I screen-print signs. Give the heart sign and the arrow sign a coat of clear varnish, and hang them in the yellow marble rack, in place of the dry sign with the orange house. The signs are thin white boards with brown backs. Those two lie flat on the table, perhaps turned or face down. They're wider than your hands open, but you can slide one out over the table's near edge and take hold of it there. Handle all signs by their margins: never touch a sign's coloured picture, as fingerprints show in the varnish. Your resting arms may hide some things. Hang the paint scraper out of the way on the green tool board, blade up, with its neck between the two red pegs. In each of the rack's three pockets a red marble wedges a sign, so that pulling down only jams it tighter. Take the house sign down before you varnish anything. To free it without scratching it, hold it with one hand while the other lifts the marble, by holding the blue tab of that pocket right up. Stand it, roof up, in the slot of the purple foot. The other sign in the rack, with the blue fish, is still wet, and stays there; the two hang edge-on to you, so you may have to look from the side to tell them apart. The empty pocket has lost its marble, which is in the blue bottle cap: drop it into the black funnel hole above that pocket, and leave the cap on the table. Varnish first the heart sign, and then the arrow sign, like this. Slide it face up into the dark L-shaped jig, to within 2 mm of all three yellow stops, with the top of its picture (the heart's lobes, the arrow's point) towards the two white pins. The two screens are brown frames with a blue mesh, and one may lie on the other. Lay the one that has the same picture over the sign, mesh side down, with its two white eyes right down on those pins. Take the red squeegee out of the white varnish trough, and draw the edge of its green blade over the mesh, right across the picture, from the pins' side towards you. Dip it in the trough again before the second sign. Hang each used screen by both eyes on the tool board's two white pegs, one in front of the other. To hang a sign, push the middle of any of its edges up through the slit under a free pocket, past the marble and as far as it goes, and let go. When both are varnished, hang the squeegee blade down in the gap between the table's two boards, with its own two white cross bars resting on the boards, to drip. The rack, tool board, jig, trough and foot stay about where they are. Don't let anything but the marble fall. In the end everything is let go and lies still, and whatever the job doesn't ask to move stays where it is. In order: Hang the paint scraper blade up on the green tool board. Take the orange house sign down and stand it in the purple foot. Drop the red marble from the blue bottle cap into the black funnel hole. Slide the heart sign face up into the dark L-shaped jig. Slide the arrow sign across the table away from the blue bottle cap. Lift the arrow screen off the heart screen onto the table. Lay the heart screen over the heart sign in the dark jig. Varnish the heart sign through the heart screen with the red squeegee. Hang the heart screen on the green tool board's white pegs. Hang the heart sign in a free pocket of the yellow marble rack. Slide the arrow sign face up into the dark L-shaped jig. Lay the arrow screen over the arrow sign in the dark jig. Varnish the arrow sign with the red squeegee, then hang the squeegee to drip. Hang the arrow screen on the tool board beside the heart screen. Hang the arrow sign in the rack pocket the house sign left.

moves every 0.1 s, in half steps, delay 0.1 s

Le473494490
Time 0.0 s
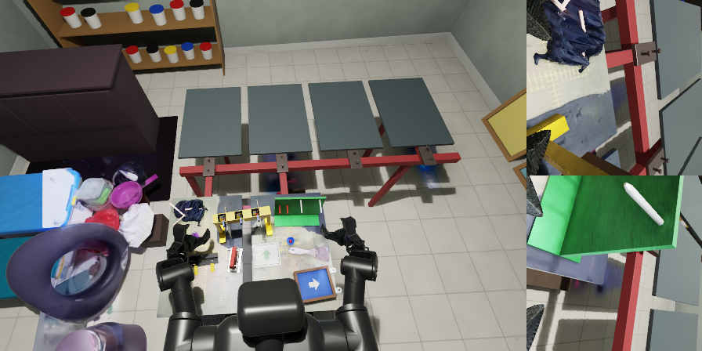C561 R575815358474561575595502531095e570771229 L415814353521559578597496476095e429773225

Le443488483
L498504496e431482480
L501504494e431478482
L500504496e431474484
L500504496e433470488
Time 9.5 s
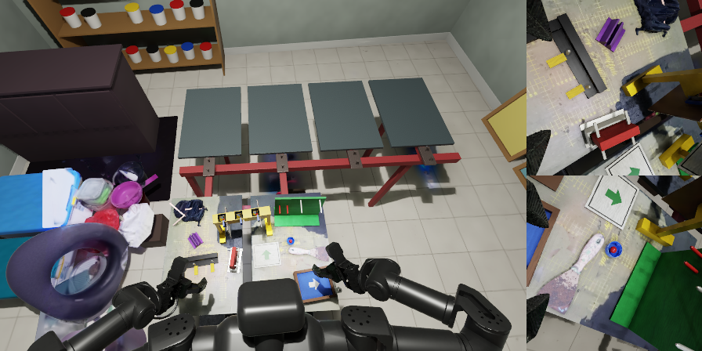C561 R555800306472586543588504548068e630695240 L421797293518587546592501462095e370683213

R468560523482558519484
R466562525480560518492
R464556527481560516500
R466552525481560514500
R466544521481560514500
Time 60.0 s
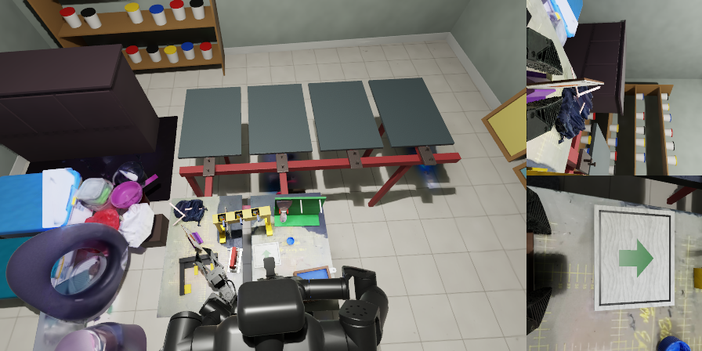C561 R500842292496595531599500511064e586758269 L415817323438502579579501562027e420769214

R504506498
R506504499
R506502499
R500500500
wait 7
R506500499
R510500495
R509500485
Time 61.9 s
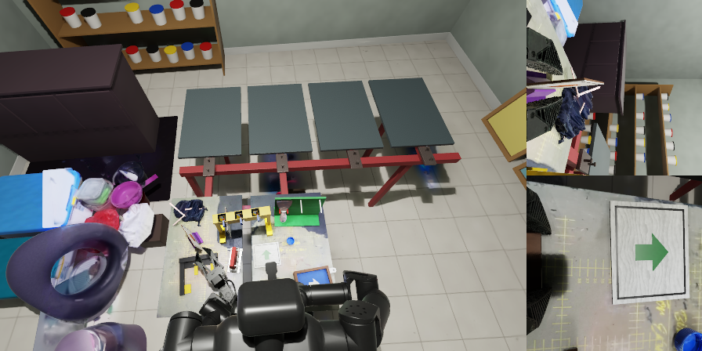C561 R502842285497596529600500508063e588759266 L415817323438502579579501562027e420769214

R506502456486506499500
R503502460488504501500
R503502470492502501500
R504502478494502499500e501496506
R503498490e499494514
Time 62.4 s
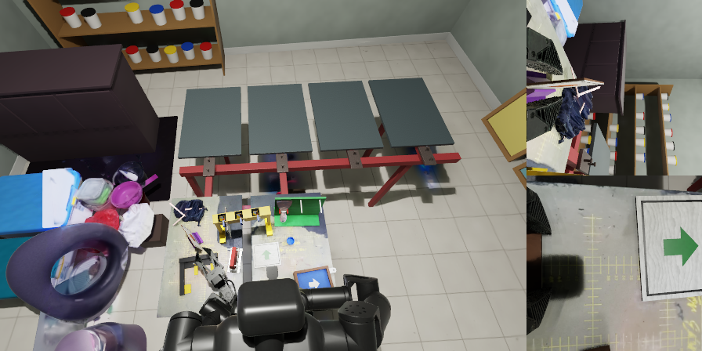C561 R503843277498598521600501504063e588760263 L415817323438502579579501562027e420769214

R500496498
R499486508
R497478512
R497482510
R498492506
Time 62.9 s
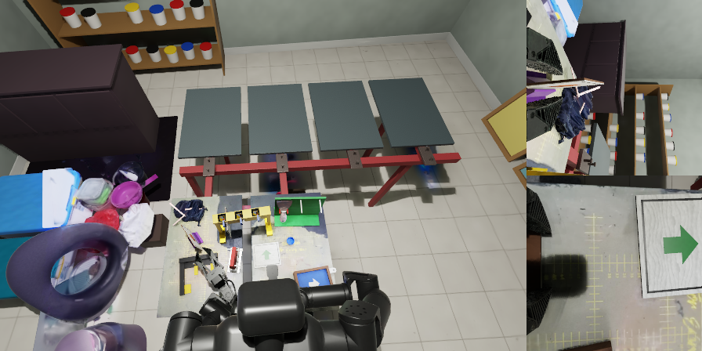C561 R503840277499598519600500504063e589758266 L415817323438502579579501562027e420769214

hold
hold
R507478509504502504500 L512498479499504492500
R515458517507506509500 L524494458497508486500
R541446542514512519500 L540496425494514477500
R561444557522516530500 L552498406493518469500
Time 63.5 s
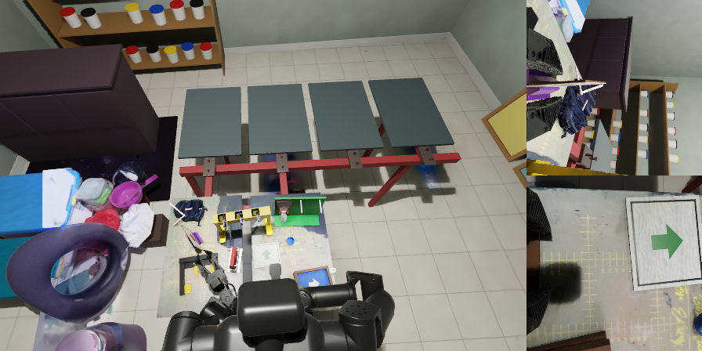C561 R505834280494597523600505502063e594755265 L418816318442506581581495559027e417767209

R587446564524516526500 L561504395489522465500
R591446558522512520500 L567506395489524461500
R593446558519500510500 L571512400490526457500
R598450556518492500500 L575520402488526457500
R599450561519486492500 L576524404488528455500
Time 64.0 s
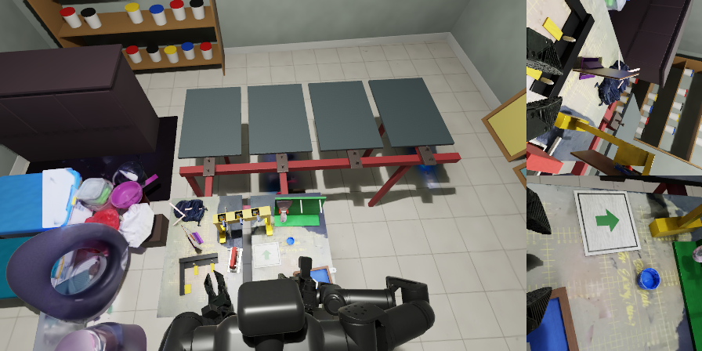C561 R523821295478589541597524499063e617734256 L434817294465529589585470543027e406755195

R599450559519480486500 L578526404488528453500
R601448563520478482500 L578526404486530455500
R601448563520476482500 L580524406486530453500
R593450560517478483500 L580524408488528453500
R588454554517482483500 L580522410490528455500
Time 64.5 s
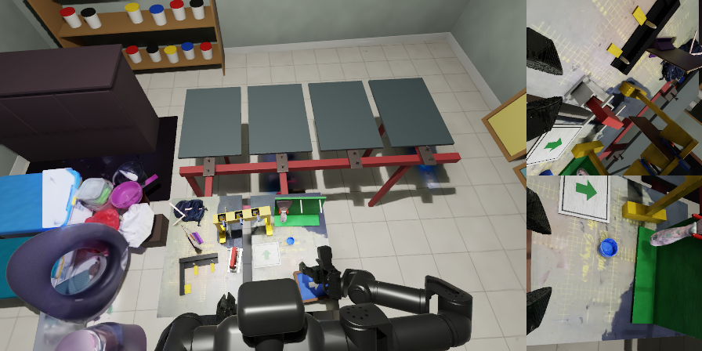C561 R549809309479584550597510523063e628708248 L456824270509545589571435526027e397746194

R567462542515486487500 L578522410488530455500
R550474528509490491500 L576522410488530453500
R531484519504492494500 L580524414488528451500
R519488516504496496500 L579526418488528453500
R507492509 L573542442490530453500
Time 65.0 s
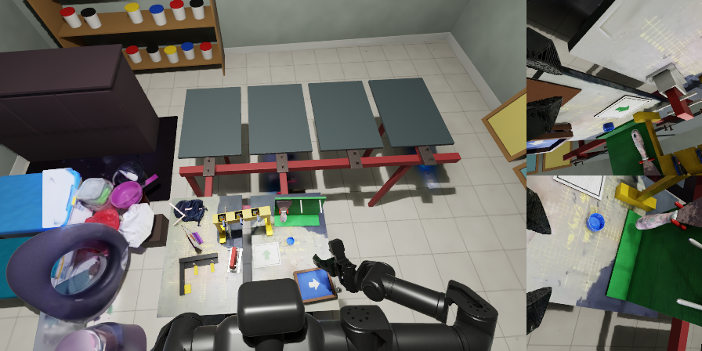C561 R560803315481582554595501532063e630698243 L474829249546541579546413519027e393745197

R502496504 L569556466490530453500e512540543
L552546502495520467500
L540532521498512480500
L530518529499506490500
L521508536
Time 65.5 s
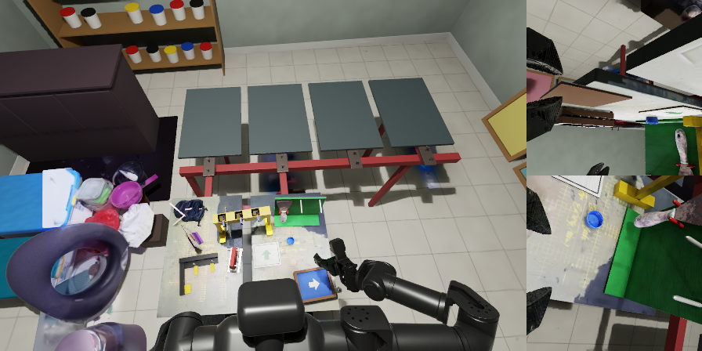C561 R560803316481582554595501532063e630698242 L489839245570528565521404519027e395752204

L514502529
L512498521
L507498511
L504498504
hold
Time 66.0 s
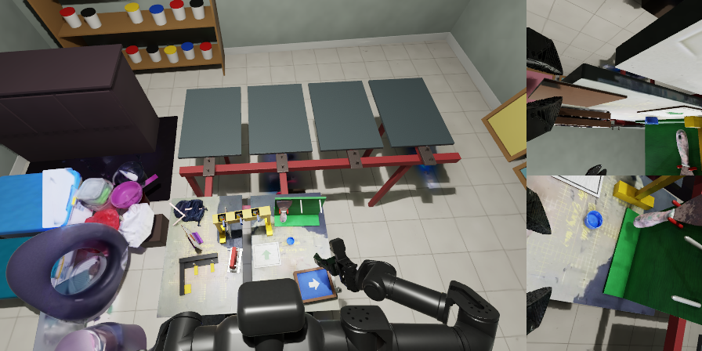C561 R560803316481582554595501532063e630698242 L491840250571528565520404519027e396754207

hold
L502498500500500500473
L502498500500500500473
L500500500500500500481
L496506500498500502491
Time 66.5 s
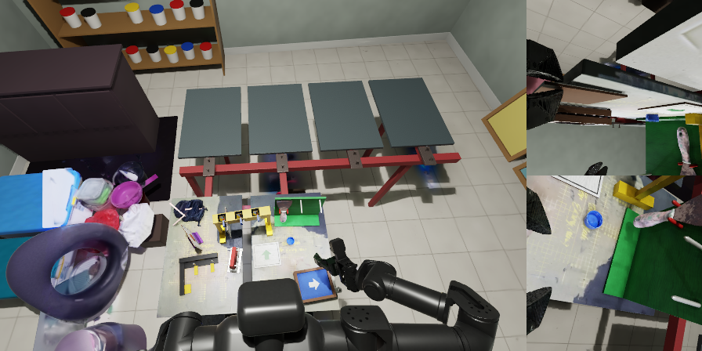C561 R560803316481582554595501532063e630698242 L492839250571526565520404518010e396754207

L496506500498500502491
L496506500498500502491
L496506498
L496506498
L496484498
L496460498
L496444496
L497440494498500500493
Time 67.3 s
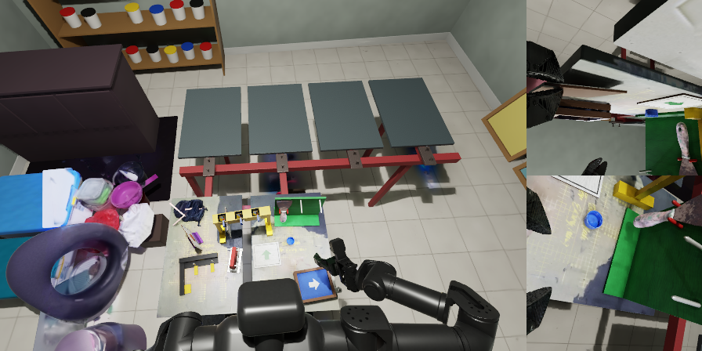C561 R560803316481582554595501532063e630698242 L492834251571527565520404518007e393751207

L491442489505504508495
L487442485513508517500
L476452480524514528500
L466462475533518539500
L458470474534520545497
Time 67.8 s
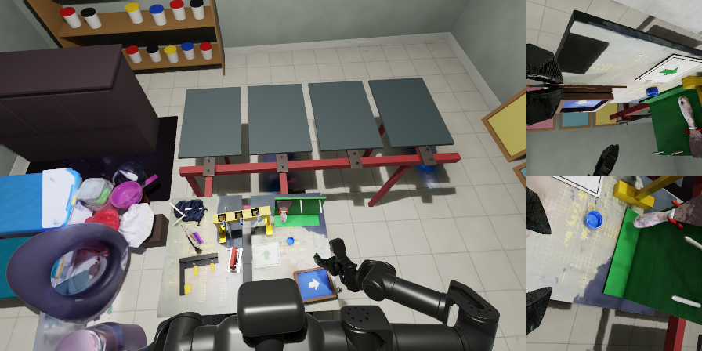C561 R560803316481582555595501532063e630698242 L488821249571531564538408502004e385743207

L458470474536522547497
L455470484538522547497
L454470494536522547497
L453470510536522547497
L454468520538522545497
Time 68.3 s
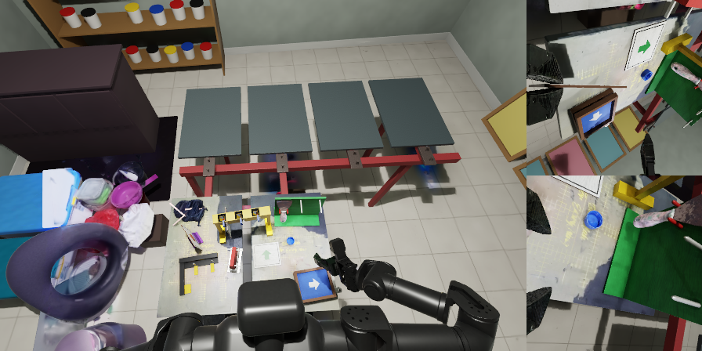C561 R560803316481582555595501532063e630698242 L477813245568540562570438464004e377732211

L455468530540524546497
L455468532538524547497
L455474534540522546497
L457480531542522544497
L458494519542522544497
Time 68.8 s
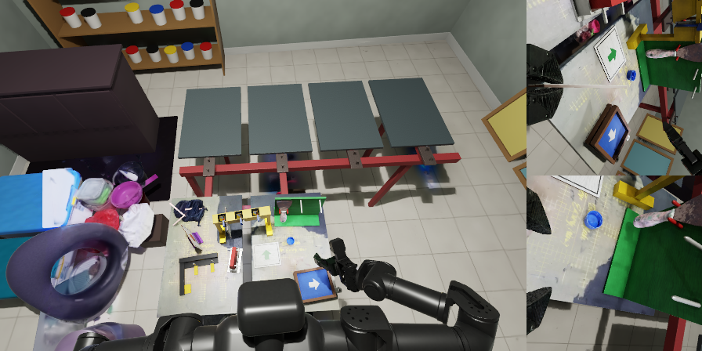C561 R560803316481582555595501532063e630698242 L465807252562546564575490435004e370718221

L459502513542522544497
L458514502544522544497
L458522498545524542497
L459530490543524542497
L457532490545522542497
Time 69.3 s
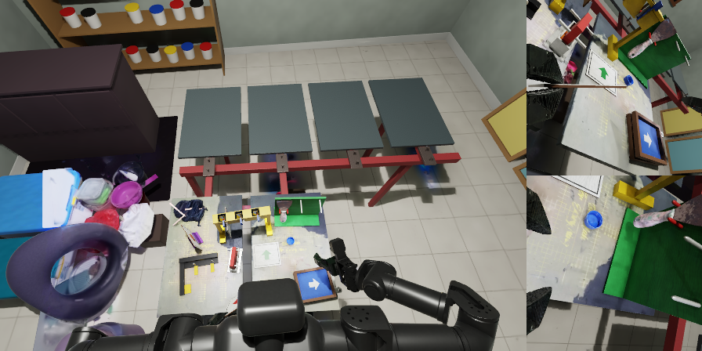C561 R560803316481582555595501532063e630698242 L454810254558542570553546429004e368714224

L459532486545522540497
L459534483543522542497
L459534483543522542497
L459532483543522542497
L459534483541520540497
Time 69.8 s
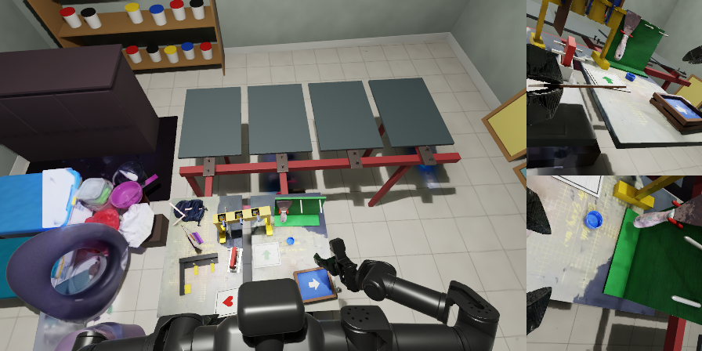C561 R560803316481582555595501532063e630698242 L443818252558533574514586451004e370718220

L463532483537518535497
L473526484528514526497
L479518486518510520497
L489512489511508513497e504512500
L493508491507506509497
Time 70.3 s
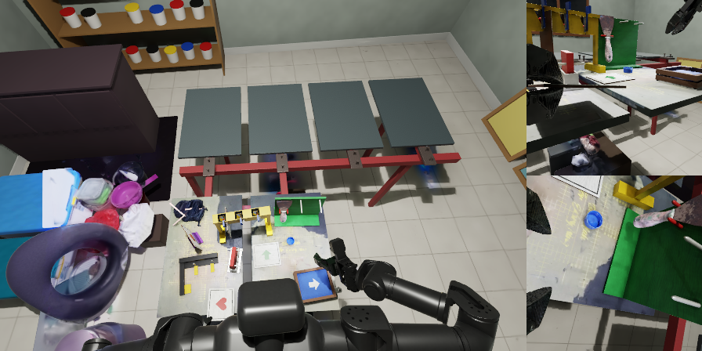C561 R560803316481582555595501532063e630698242 L435823250560527575485596476004e372724216

L500504498
hold
hold
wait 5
L500512500500498500497
L500522500500496500497
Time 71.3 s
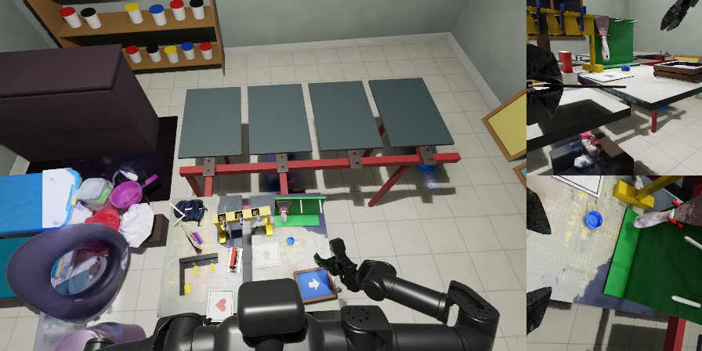C561 R560803316481582555595501532063e630698242 L435824249561527574482596479004e373726216

L500526500
L500526502
L498520504
L498514504
L498506504
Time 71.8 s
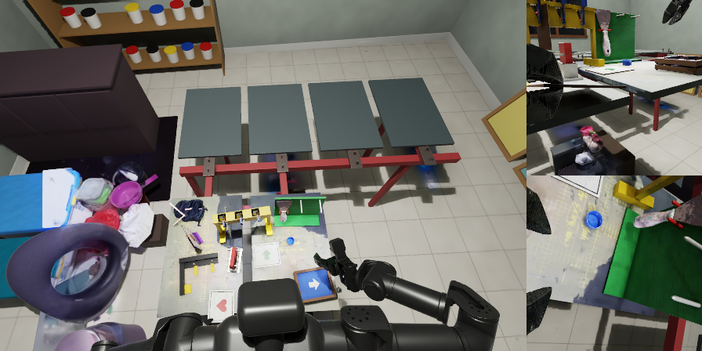C561 R560803316481582555595501532063e630698242 L435830249560527575483596479004e375730215

L498504502
L498504502
L498504502
L498504502
L498502502
L498502502
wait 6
L498520500500500500527
L498536500500500500527
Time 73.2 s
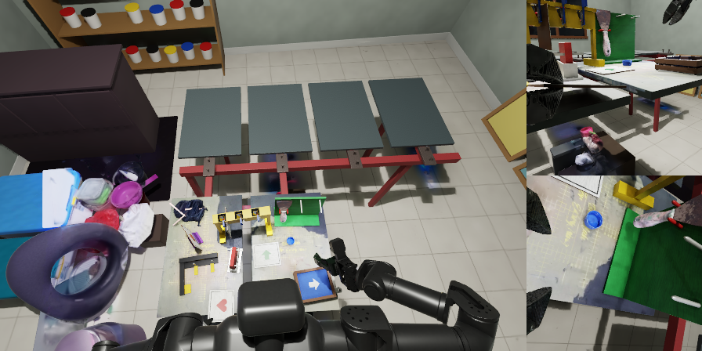C561 R560803316481582555595501532063e630698242 L435831249560527575483596479006e376732214

L502540502500500500521
L502540502502500500508
L495528486
L491514469
L487504459
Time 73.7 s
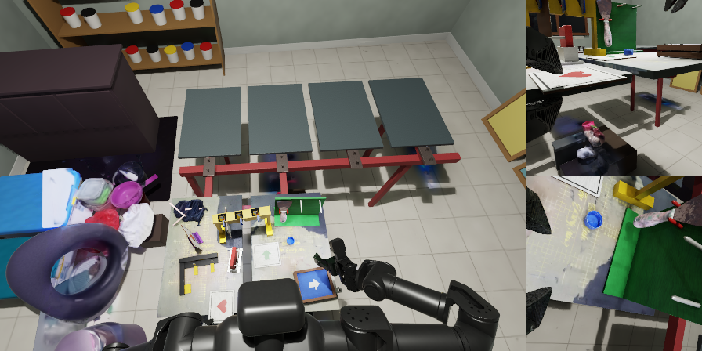C561 R560803316481582555595501532063e630698242 L433840248559528576482596479029e380738212

L492500457
L495498467
L498498476
L501496486
L505496490
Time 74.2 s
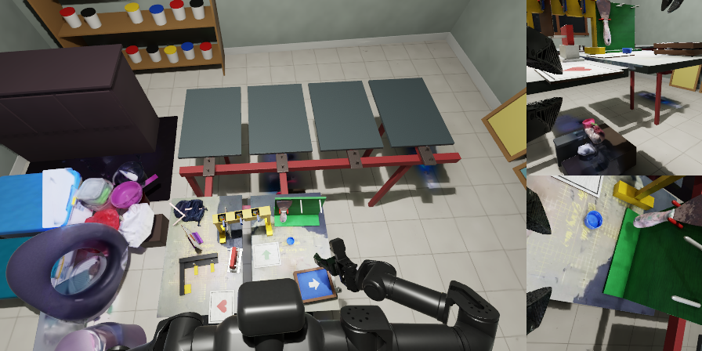C561 R560803316481582555595501532063e630698242 L430841241559528576482596479029e382739210

L504496494
L504496494
L504496494
L504496494
L504496494
L504498496
L502498496
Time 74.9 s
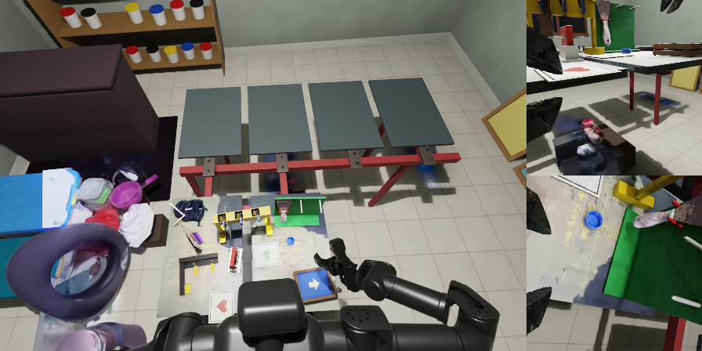C561 R560803316481582555595501532063e630698242 L431841241559528576482596479029e381739210

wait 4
L498498500488492495500
L496496502477484490500
L494492501461476487500
L492490503451470484500
L494486505450470480500
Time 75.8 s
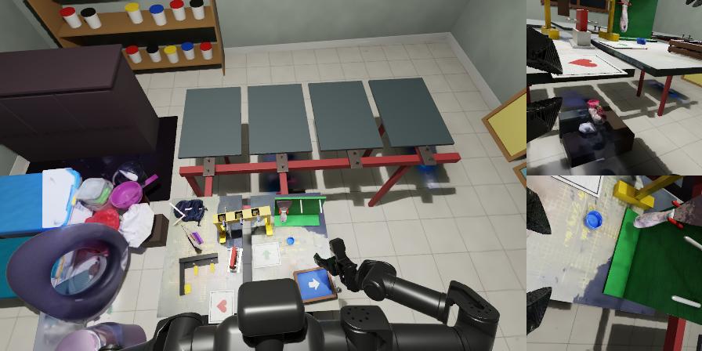C561 R560803316481582555595501532063e630698242 L429841240551541576493590456029e377733212

L496486506450470478500
L493488507450470478500
L495490508448470478500
L497492510448474478500
L499490516450476478500
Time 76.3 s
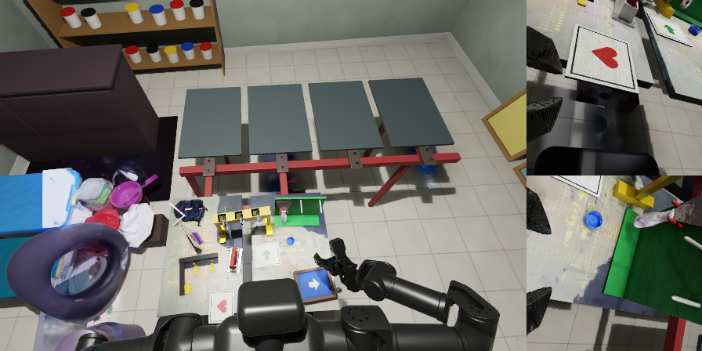C561 R560803316481582555595501532063e630698242 L428840239542567561526556421029e370718220

L497494516448478478500
L499494516448480476500
L498496518450480476500
L499496516450480476500
L501496516450478474500
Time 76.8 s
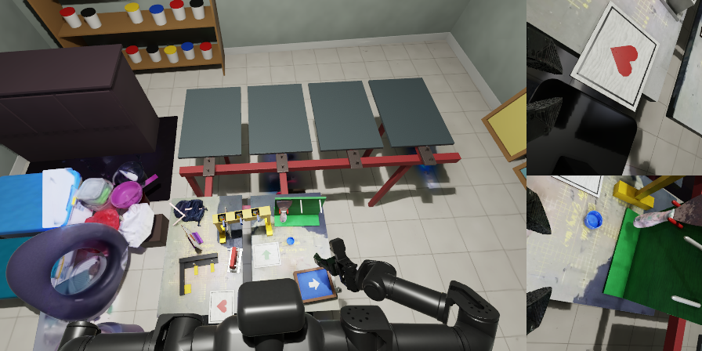C561 R560803316481582555595501532063e630698242 L428840238549581531550503414029e367708228

L497498516450478474500
L497500514452476474500
L495500516452474474500
L497500514454472472500
L499500516456470472500
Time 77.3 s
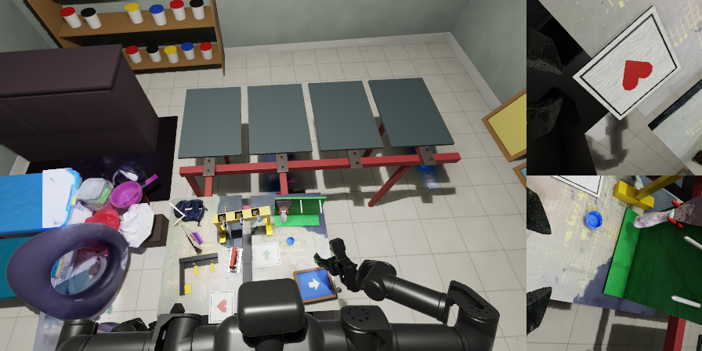C561 R560803316481582555595501533063e630698242 L428839239566575505562450439029e367707230

L497504512456468472500
L499504516456466470500
L497506516460466471500
L496506518462468471500
L504508520470474475500
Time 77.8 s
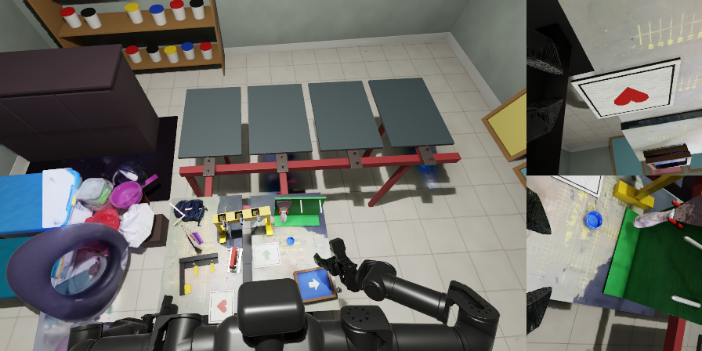C561 R560803316481582555595501533063e630698242 L428838239584555500554417485029e369717228

L512510529479480482500
L523508534491490491500
L529506537
L525500532
L520498524
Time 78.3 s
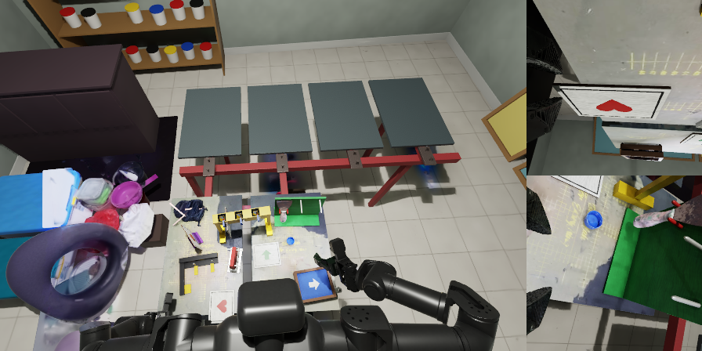C561 R560803316481582555595501533063e630698242 L432841245589546503546411502029e372727227

L511498515
L507498511
L503498506
L501498506
L501498506
L501498506
L501498506
L501498506
L501498506
L502498504
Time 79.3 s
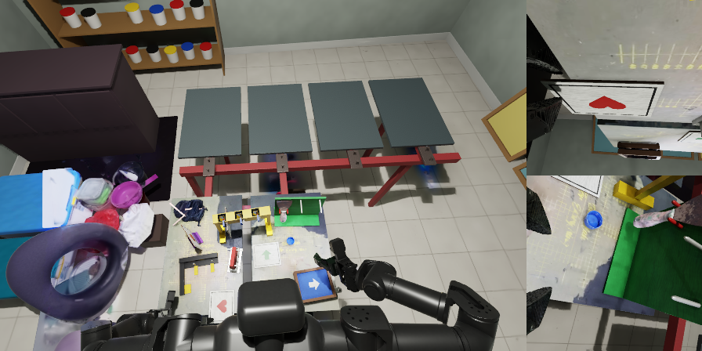C561 R560803316481582555595501533063e630698242 L434841247589546503546411502029e372727228

hold
hold
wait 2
L500500500500500500471
L500500500500500500471
L500500500500500500479
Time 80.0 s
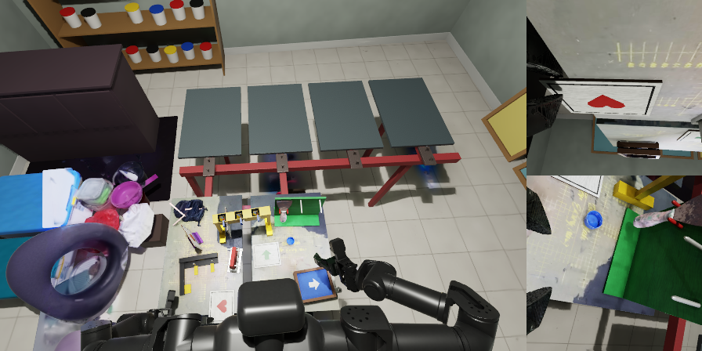C561 R560803316481582555595501533063e630698242 L435840247589545504545411502018e372727228

L496504500500500502487
L496504500500500502487
L496504500500500502487
L496504500
L496504500
L496484500
L496462500
L496448498
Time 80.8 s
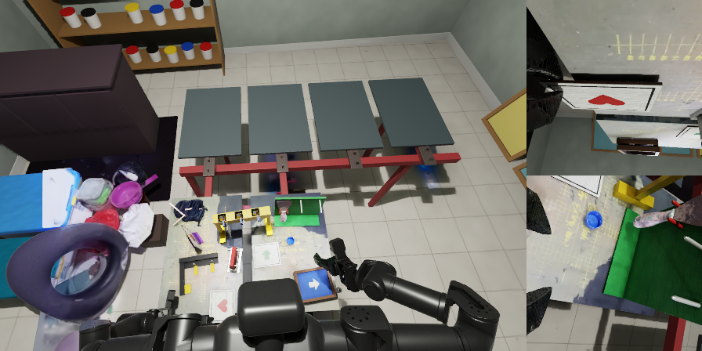C561 R560803316481582555595501533063e630698242 L435837247589545504545411502012e371725228

L496444498500500502490
L504448496500494498493
L514454495502488496500
L549482492503472486500
L571510494504458478500
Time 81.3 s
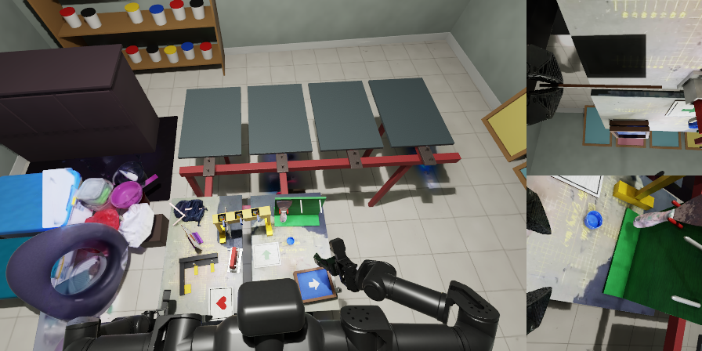C561 R560803316481582555595501533063e630698242 L437825250590542513542409503004e368715228

L579522487506448476497
L569522490506444480497
L555514485505442484497
L547508486505440486497
L536504483501438490497
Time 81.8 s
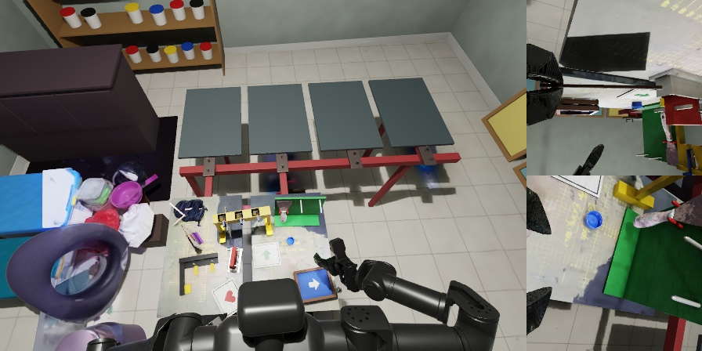C561 R560803316481582555595501533063e630698242 L453828253578524558523403510004e376731215

L529502484499438492497
L521498488497438494497e566546429
L515496491496438496497e572542432
L517494491494440496497
L511494491490438497497
